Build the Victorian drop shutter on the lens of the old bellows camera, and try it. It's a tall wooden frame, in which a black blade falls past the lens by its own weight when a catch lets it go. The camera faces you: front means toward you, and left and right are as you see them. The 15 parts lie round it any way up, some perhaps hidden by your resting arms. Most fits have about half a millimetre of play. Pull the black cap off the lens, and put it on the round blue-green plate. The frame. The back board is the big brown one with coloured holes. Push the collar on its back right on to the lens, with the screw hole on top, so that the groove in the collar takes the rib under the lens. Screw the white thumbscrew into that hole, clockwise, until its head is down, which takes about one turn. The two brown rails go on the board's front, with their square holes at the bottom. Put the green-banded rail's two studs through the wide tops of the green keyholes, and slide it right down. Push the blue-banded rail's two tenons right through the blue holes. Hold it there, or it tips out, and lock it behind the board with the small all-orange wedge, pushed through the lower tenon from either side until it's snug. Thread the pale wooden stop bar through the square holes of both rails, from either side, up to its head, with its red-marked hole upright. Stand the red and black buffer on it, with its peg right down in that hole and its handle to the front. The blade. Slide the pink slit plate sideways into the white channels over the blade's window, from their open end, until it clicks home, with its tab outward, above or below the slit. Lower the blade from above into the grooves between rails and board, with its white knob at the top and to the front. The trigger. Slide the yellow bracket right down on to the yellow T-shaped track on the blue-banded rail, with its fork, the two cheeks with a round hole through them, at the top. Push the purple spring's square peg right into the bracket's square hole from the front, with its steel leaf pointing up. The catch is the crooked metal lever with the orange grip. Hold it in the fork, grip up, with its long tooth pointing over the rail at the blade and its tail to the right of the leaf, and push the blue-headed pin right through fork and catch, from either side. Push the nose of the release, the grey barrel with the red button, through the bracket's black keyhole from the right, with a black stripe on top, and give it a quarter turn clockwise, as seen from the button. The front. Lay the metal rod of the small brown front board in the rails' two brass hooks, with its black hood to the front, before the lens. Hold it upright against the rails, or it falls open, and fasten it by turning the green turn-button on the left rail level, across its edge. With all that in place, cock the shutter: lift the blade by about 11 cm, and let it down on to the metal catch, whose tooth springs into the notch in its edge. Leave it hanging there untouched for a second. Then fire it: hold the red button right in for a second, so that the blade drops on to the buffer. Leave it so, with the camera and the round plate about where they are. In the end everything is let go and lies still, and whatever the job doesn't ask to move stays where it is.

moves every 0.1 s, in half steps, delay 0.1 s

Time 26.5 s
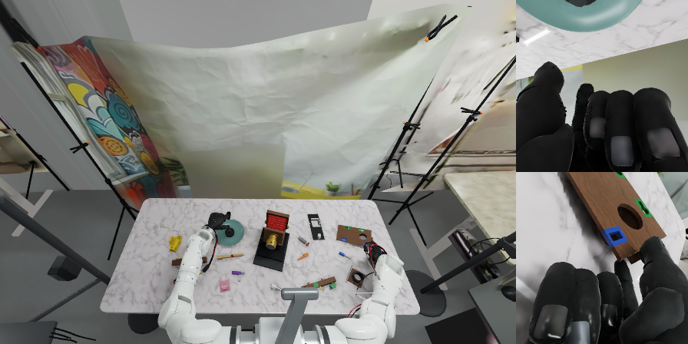C547 R669816405510506599479402508025e615752300 L459792427561577518498478598031e425755303

R490504508
R493504505500500500476
R498504501499500498476
R497504499
hold
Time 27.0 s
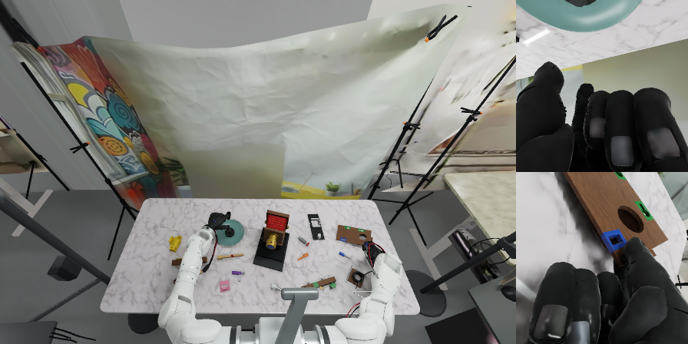C547 R668817406510506599479403508004e615752301 L459792427561577518498478598031e424755302

hold
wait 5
L519500478509508507500
L538498453517516515500
L536502456513514510500
L535500457513514510500
